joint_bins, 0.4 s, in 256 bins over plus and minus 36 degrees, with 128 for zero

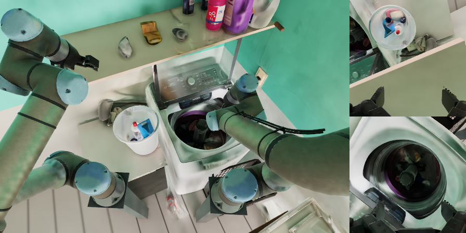R joints -71 -81 -142 -30 90 -45, 420 -273 -251, 27 9 -96, -88 43 -20, 88. L joints 71 -127 113 -103 -82 -15, 369 331 65, 47 0 -88, 1 100 0, 88. Camera -175 -47 603, 53 3 -85, 5 -100 -1

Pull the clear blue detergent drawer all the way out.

127 95 143 151 131 100 255 128 128 128 128 128 128 255
